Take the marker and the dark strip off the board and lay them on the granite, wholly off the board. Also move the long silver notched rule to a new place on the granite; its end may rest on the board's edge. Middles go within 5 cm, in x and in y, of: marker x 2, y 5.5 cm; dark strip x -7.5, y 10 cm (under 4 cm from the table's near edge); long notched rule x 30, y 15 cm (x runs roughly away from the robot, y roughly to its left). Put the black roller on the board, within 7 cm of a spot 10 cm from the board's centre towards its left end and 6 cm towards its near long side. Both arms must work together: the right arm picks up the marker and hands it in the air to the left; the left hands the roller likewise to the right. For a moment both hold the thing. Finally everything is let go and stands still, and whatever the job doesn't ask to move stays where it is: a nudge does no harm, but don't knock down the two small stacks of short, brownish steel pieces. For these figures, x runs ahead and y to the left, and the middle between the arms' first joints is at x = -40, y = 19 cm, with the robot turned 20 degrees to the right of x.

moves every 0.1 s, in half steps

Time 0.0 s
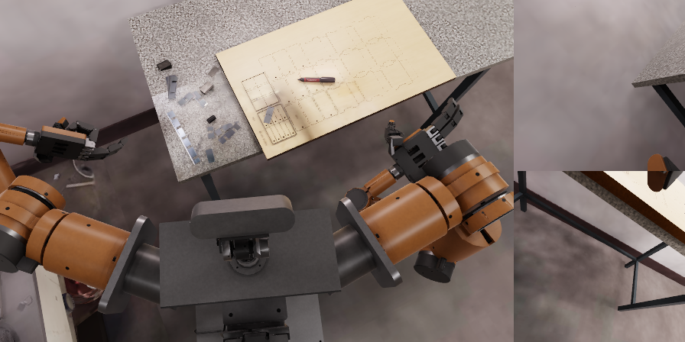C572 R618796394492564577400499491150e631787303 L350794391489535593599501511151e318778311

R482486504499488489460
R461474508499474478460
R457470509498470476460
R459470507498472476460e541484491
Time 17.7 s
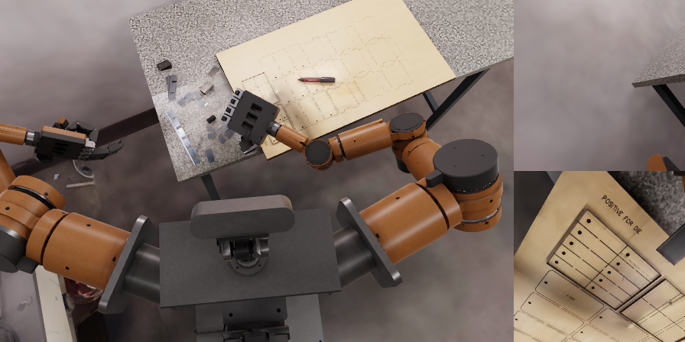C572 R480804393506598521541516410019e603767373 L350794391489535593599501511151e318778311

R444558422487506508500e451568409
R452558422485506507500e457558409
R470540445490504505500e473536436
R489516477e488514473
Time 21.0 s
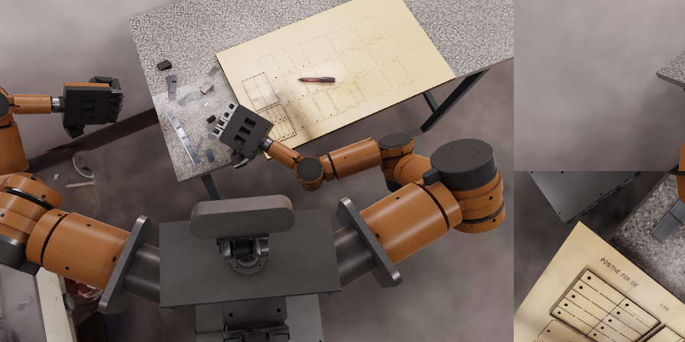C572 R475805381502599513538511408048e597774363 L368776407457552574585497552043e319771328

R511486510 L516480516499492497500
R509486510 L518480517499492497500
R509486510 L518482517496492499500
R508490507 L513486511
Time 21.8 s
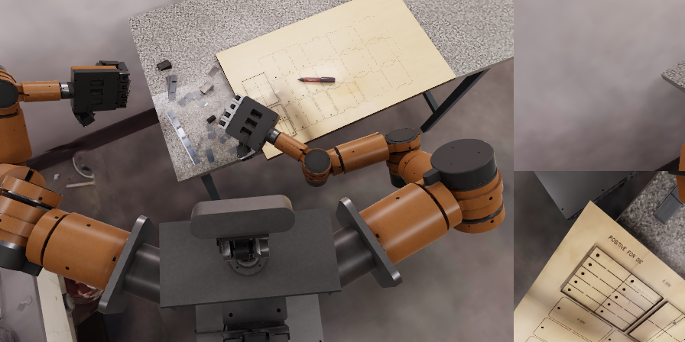C572 R480799385502599513537511408048e602773367 L375769414450557565578497563043e322766338

R513486513 L516480516498492499500
R513486513 L516482516499494497500
R513488513 L516484514499494497500
R509490510 L513486511498494499500
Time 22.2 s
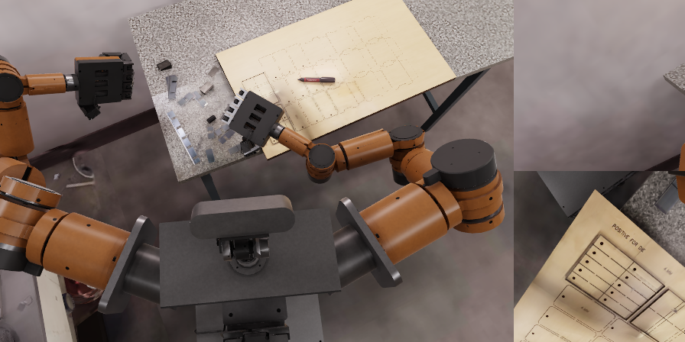C572 R482796388502599513537511408048e604772369 L378765417447559561574497567043e323763342

R510492508 L511486510498494499500
R510492508 L511486512498494499500
R509492510 L511488510
R508492509 L509490510498496499500
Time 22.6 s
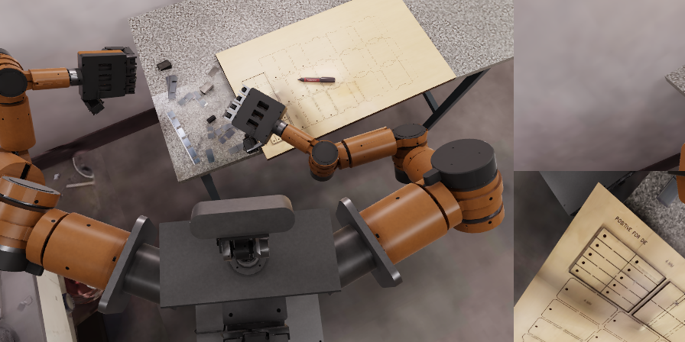C572 R484795389502599513537511408048e606771370 L381763419445560559572498569043e325761345

R506492506 L508490509
R507492504 L508490507499496497500
R506494506 L508492507
R504496506 L506494506500498500500
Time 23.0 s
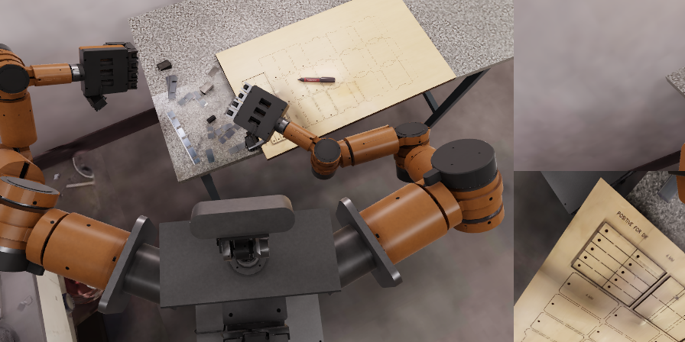C572 R486793391502599513537511408048e607770371 L382761420444561556570498571043e326759348

R505496504 L505494504500496500500
R505496504 L505494504
R503496503 L504494506
R503496503 L505494504498498499500
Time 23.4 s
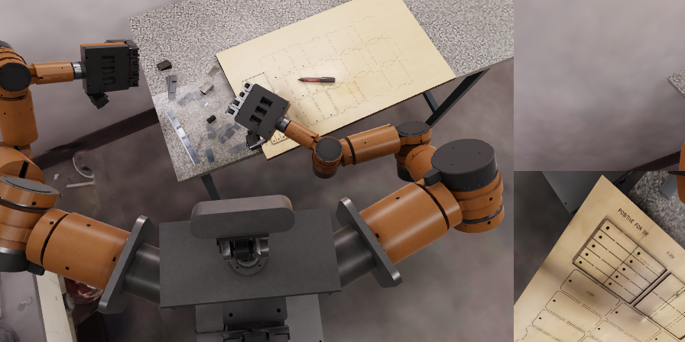C572 R486792391502599513537511408048e608770371 L383760421443561555569498573043e327758349

R503496503 L505496504
R503496503 L505496504
R503498503 L503496503500498500500
R501498503 L501496503
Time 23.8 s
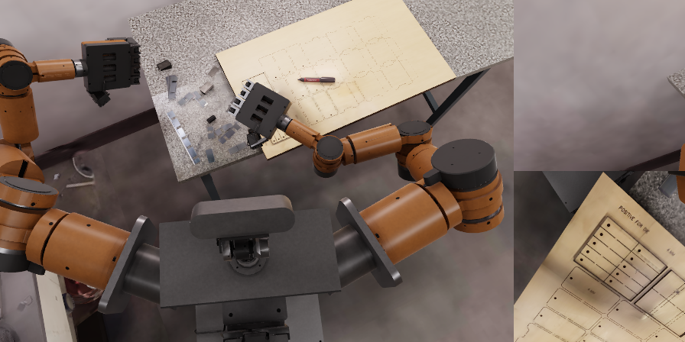C572 R487792392502599513537511408048e609769372 L384759422443562554567498574043e328757350

R501498503 L503498503
R502498501 L503498503498498499500
R504498501 L504496501
R503496503 L503496503
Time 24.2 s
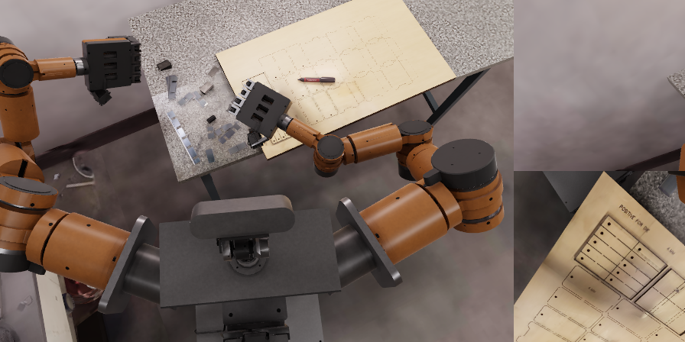C572 R487791392502599513537511408048e609769372 L385759422442562553567499574043e328756351

R503496503 L503498503
L503498503501498498500
R501498503 L501496503
R501498503 L502496501
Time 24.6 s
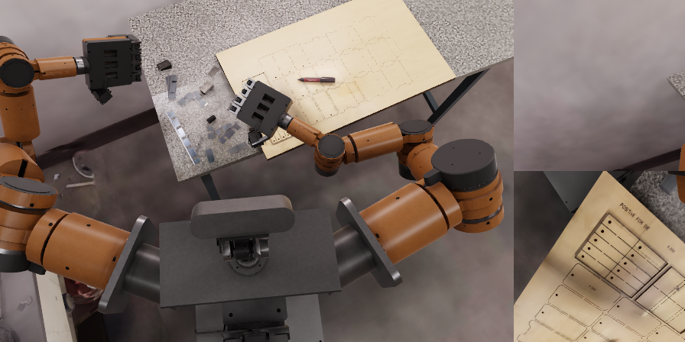C572 R488791393502599513537511408048e610769372 L385758423442563552566498575043e329756351

hold
hold
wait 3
L504502501e501498503
L509504503499500497500e504502501
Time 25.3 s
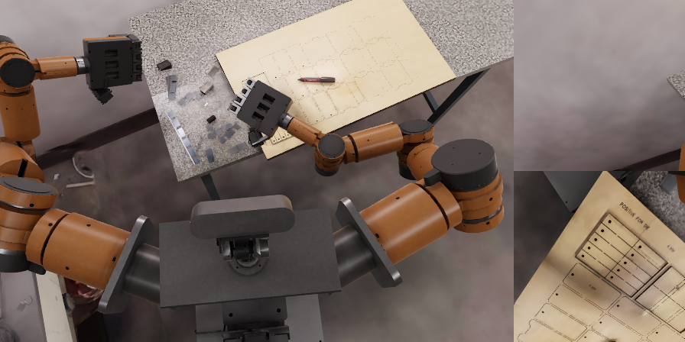C572 R488791393502599513537511408048e610769372 L385758423442563552566498575043e329756352

L517506506499500496500e504506499
L528508510503500492500e506510496
L537512510503502491500e509514492
L543516510502504488500e511518491
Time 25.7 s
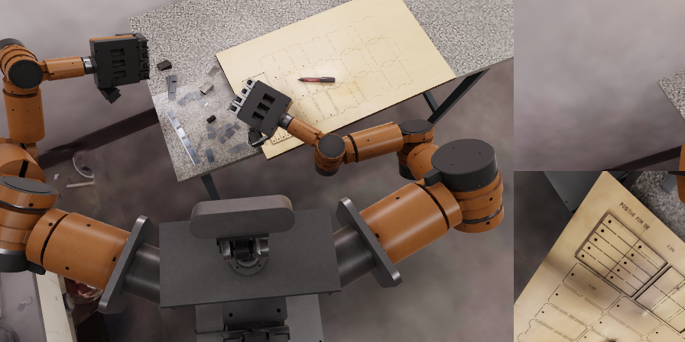C572 R488791393502599513537511408048e610769372 L392760425447565554566492574043e331758350

L551516511503502486500e512520489
L557518513503502486500e513522487
L561522512503502484500e515524486
L566524512505500480500e515528482
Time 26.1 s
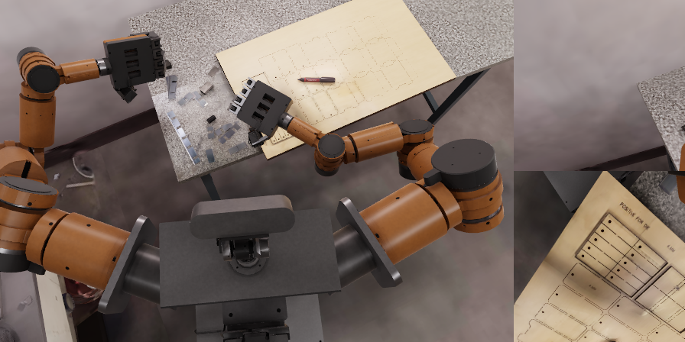C572 R488791393502599513537511408048e610769372 L405764429456569557566482573043e334763348

L569524509503498480500e518530479
L570526507503498480500e520528479
L570526507503498478500e519530477
L568528504501494477500e522530474
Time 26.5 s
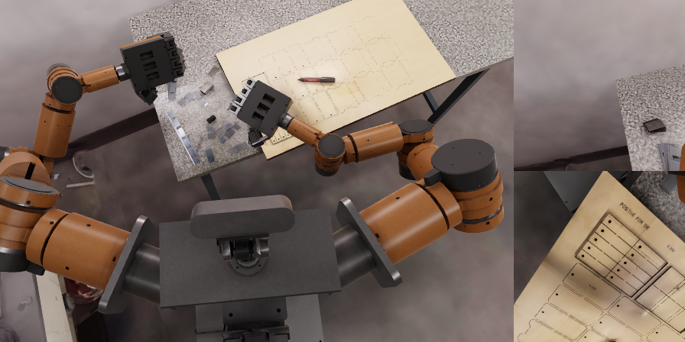C572 R488791393502599513537511408048e610769372 L420768431466574558560469574043e338769343

L567528502503492478500e522530472
L564530499503492478500e521530469
L559534495500490477500e523530470
L556534492499488478500e524528468
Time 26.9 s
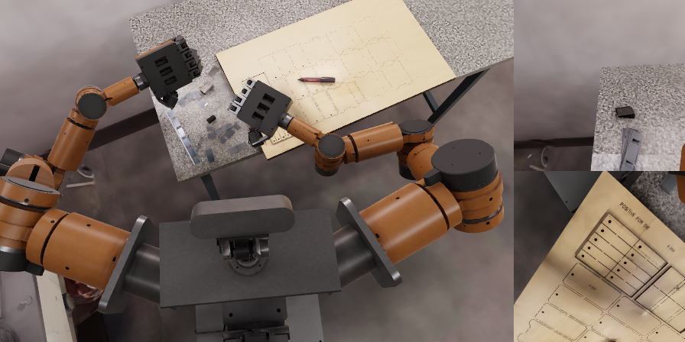C572 R488791393502599513537511408048e610769372 L433774431475578557548458577043e343776337

L551534488499486478500e524528466
L545536486498484480500e523526463
L539540479498482482500e523524463
L532538475498480482500e524524462
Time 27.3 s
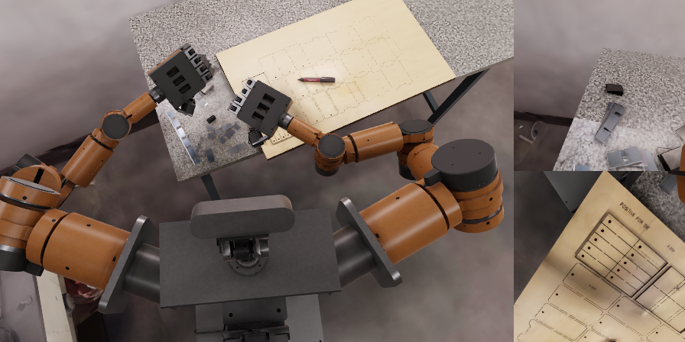C572 R488791393502599513537511408048e610769372 L442782428479582554530453583043e348781329

L527542471497480484500e524522462
L522542467496478486500e523520463
L515542461496478488500e526520460
L511544455493480489500e524518460
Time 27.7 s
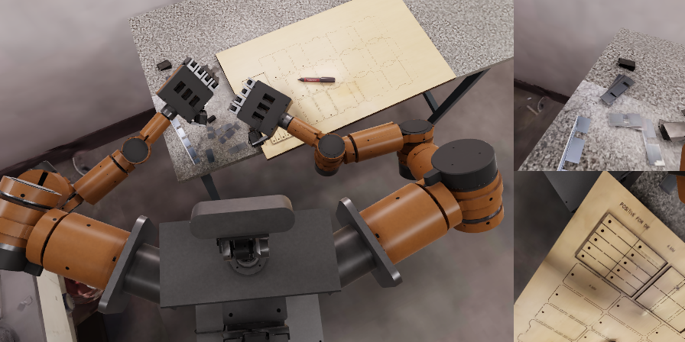C572 R488791393502599513537511408048e610769372 L445789422479585549513453587043e352785322

L503542454494478492500e523516463
L500542449492478493500e523512463
L495540446491478495500e522512465
L492538442491478495500e520510467
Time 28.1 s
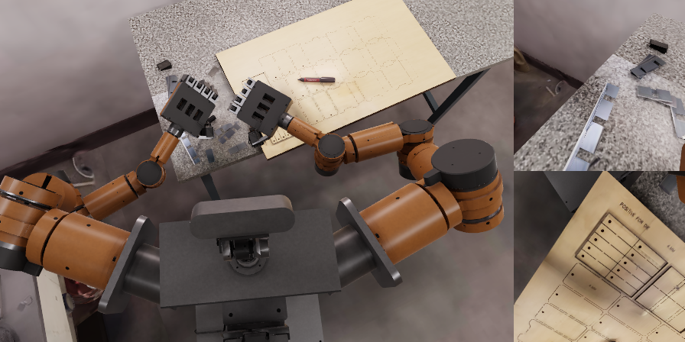C572 R488791393502599513537511408048e610769372 L444798410475588540493457590043e357788314

L490534442492480497500e519508469
L487532440492480497500e519506470
L485528440492480499500e516506472
L484526442492482499500e517504474
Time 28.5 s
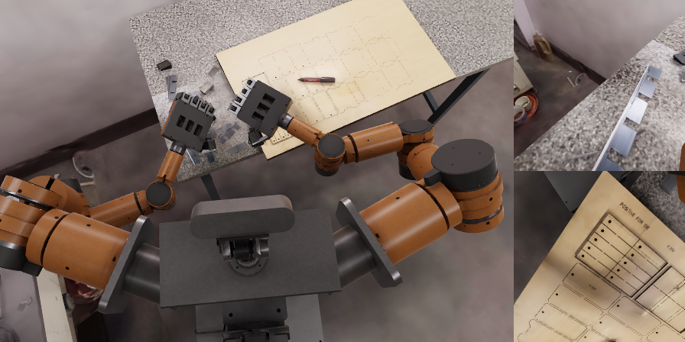C572 R488791393502599513537511408048e610769372 L441804399471590532480462590043e360789308

L485522444492484499500e512504477
L483520445493486502500e512502479
L484516448493486502500e511502480
L484514454495488502500e510502482
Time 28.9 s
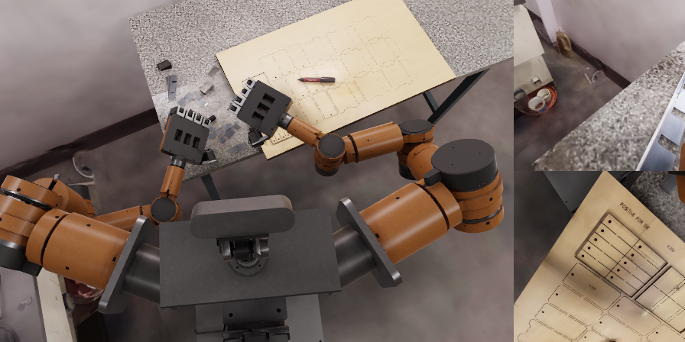C572 R488791393502599513537511408048e610769372 L437808388467592523469466589042e363790303

L486512459496490501500e508502484
L488510466496492501500e506502487
L490506473497494501500e506500489
L492504480497496501500e504500493
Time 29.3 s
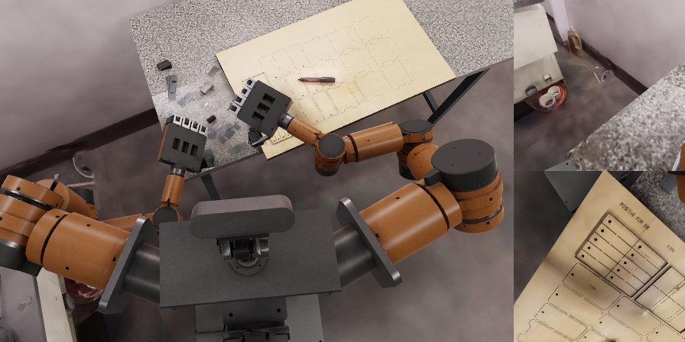C572 R488791393502599513537511408048e610769372 L434810381465592519464468588042e365790301

L496502488e503500497
L499502496e503500499
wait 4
L499502502
L501502503
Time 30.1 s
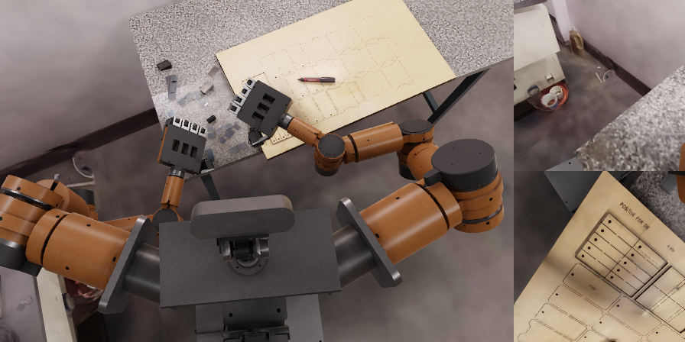C572 R488791393502599513537511408048e610769372 L434811379465592518463469588042e365790300

L502504501500498500500
L502504501
L501504503
L501504503
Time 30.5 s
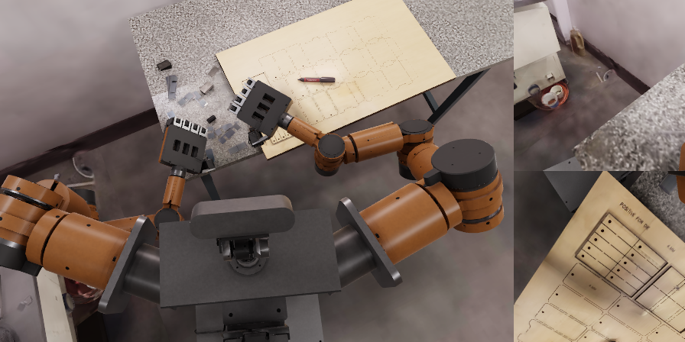C572 R488791393502599513537511408048e610769372 L434812380465592517462469587042e365790300

L500504500
L500504500
hold
L500502500
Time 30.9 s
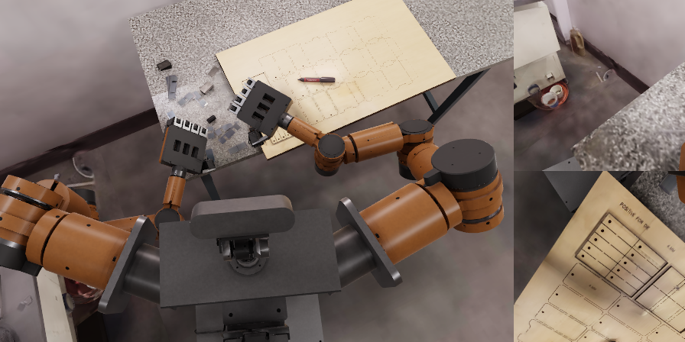C572 R488791393502599513537511408048e610769372 L434812380465592517462469587042e365790300

L500500500
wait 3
L500502500
L501504498
L490502505500502500500
L481502513500504500500
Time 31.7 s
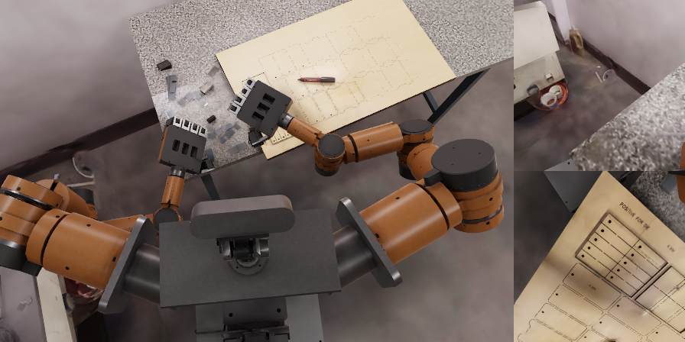C572 R488791393502599513537511408048e610769372 L433813380465592518463469588042e363790301

L483502511
L483500513500504500500
L478500516
L475500517500504500500
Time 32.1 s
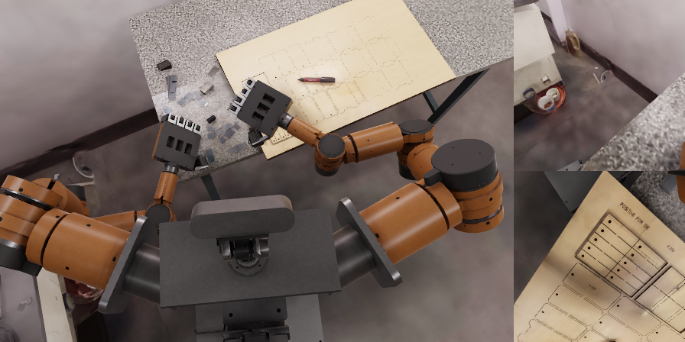C572 R488791393502599513537511408048e610769372 L429813383466592518466469589042e358789303

L477500518
L480500516501502503500
L483500518
L484500522500502500500e476492528
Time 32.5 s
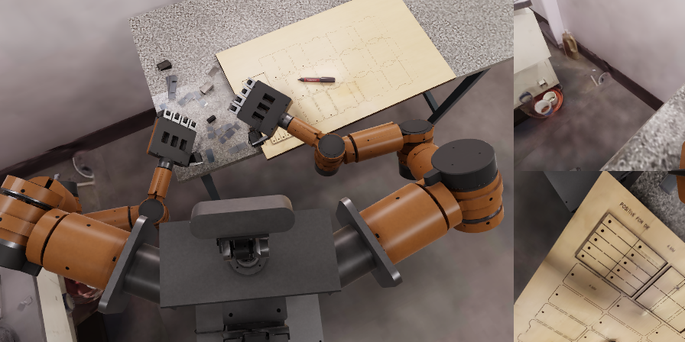C572 R488791393502599513537511408048e610769372 L425813386465592519467469589042e353789306

L482500521e473490529
L481498523
L485500520500502500500
L487500521
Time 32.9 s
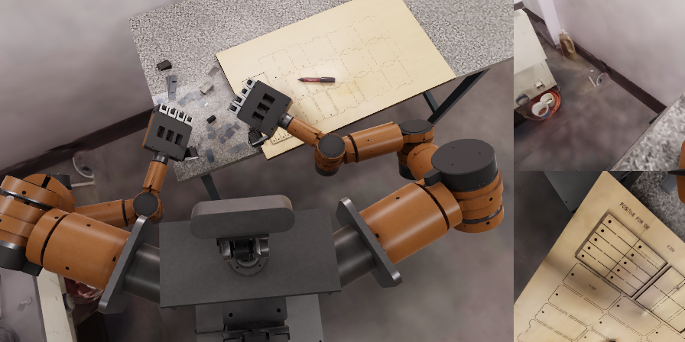C572 R488791393502599513537511408048e610769372 L422813392466592520468469590042e348786311

L486500523
L487500525
L487500525
L488500521e483488526
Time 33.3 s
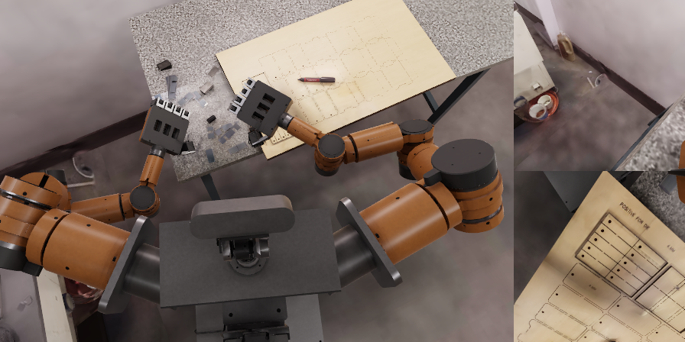C572 R488791393502599513537511408048e610769372 L419813396466592520469469590042e346785314

L489500520500502500500e482486528
L488498521
L487498521
L489500520
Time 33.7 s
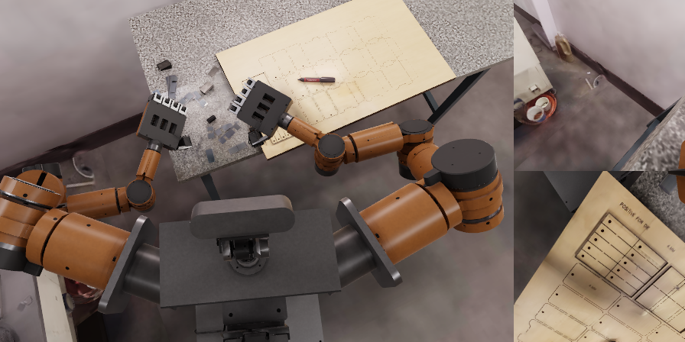C572 R488791393502599513537511408048e610769372 L417813401466592520469469590042e343783318

L490500516
L491500514
L494500511
L494500511e492490518
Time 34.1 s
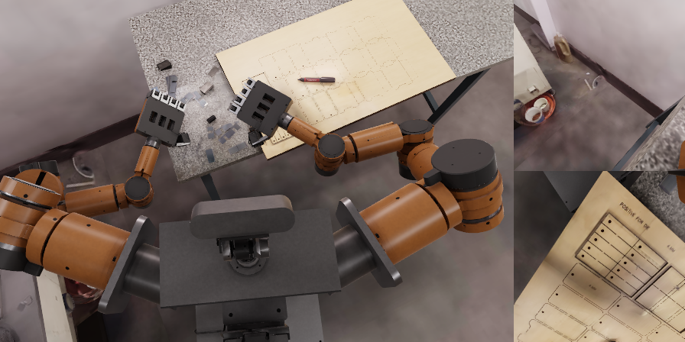C572 R488791393502599513537511408048e610769372 L415813403466592520469469590042e341782320

L494500511e489488520
L494500511
L494500511500502500500
L495500509
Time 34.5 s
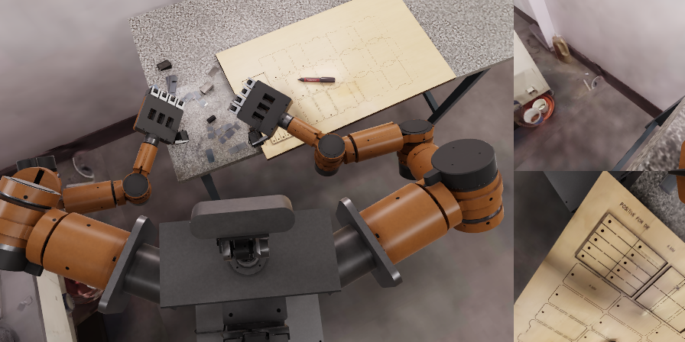C572 R488791393502599513537511408048e610769372 L414813406466592520470469590042e340780323

L496500507
L497500508
L497500508
L496500505
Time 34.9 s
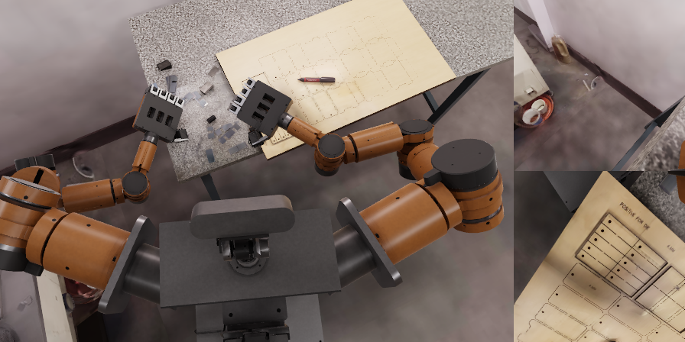C572 R488791393502599513537511408048e610769372 L413813407466592520470469590042e339779324

L496500505
L496500505
L499500504e497492514
L499500504e497490516
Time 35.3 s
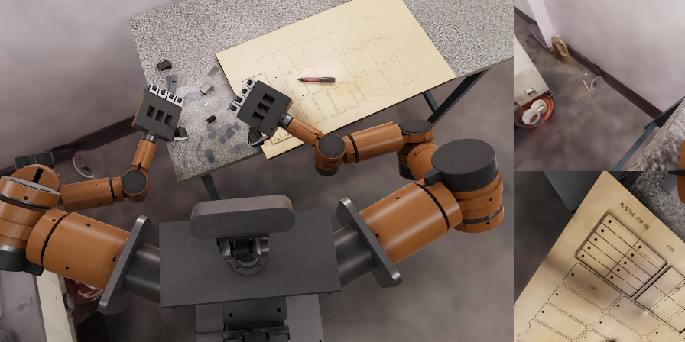C572 R488791393502599513537511408048e610769372 L413813408467592520470469590042e338778325

L498500506
L496500505
L497500503
L499500504
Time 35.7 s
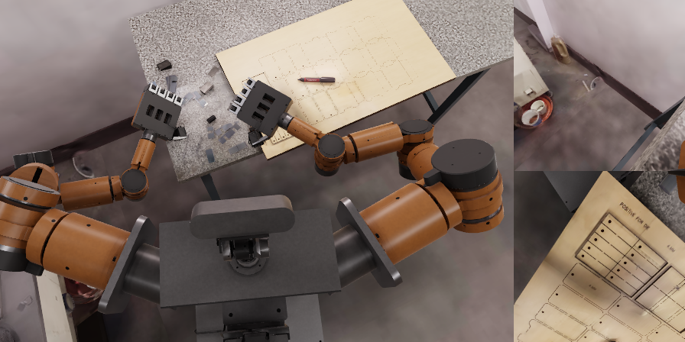C572 R488791393502599513537511408048e610769372 L412813409466592520470469590042e338778326

L498500506
L496500505
L497500503
hold
